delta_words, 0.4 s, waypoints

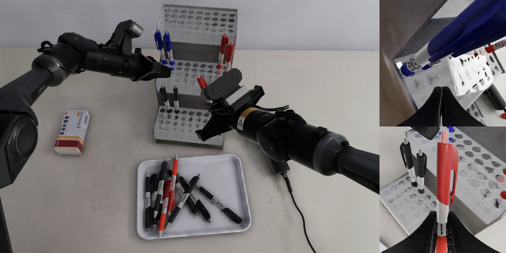R 42 547 391, -45 60 66, 78 -10 62, 10. L -69 554 496, 79 55 27, 59 -58 -55, 0. Camera 718, -1 85 52, 100 2 0

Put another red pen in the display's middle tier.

R right 22 up 48 away 32 tipaway 15 cw 6 tipleft 14 close 10 L left 2 down 10 near 1 tipnear 1 tipleft 1
